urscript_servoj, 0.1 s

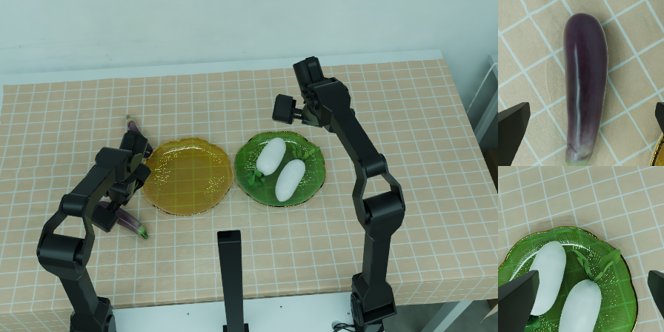R joints 14 105 102 -58 9 28, 442 -221 207, 48 -3 -88, -26 -96 -11, 74. L joints -16 97 68 -55 -17 -73, 320 264 81, 16 25 -95, 85 -53 1, 86. Camera -380 2 1250, 56 -5 -83, -9 -100 0
servoj([0.2433, 1.8410, 1.7721, -1.0172, 0.1494, 0.4933]) # right
rq_move(36) # right
servoj([-0.2771, 1.6999, 1.1813, -0.9542, -0.2897, -1.2746]) # left
rq_move(0) # left

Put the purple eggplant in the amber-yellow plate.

servoj([-0.2794, 1.7055, 1.1745, -0.9484, -0.2921, -1.2808]) # left
